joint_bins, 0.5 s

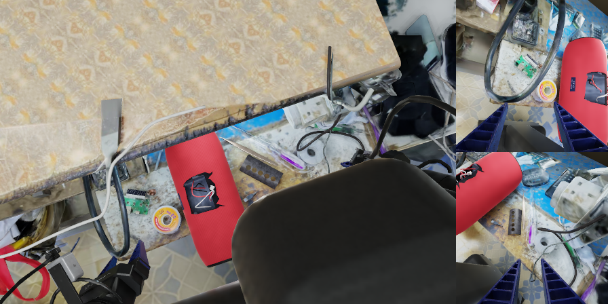R joints 39 -67 22 -144 -15 24 -79, 177 -177 135, 52 48 -70, 68 -74 -1, 28. L joints 52 43 -11 -140 26 28 53, 172 219 111, 61 -28 -74, 16 -87 47, 64. Camera 129 48 1107, 15 -5 -99, -33 -94 0

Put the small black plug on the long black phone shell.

125 127 131 127 128 130 127 67 130 128 124 130 133 124 126 155
